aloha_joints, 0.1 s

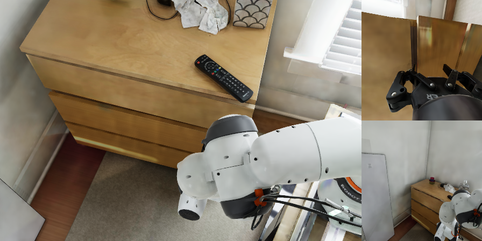R joints 39 95 -20 -90 -64 129 86, 436 -109 -305, 24 -91 -34, -9 33 -94, 88. Camera 207 504 963, 25 -44 -86, -87 -50 0
[0.677, 1.658, -0.343, -1.575, -1.116, 2.256, 1.502, 1.00]

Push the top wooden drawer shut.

[0.672, 1.662, -0.348, -1.572, -1.117, 2.263, 1.501, 1.00]
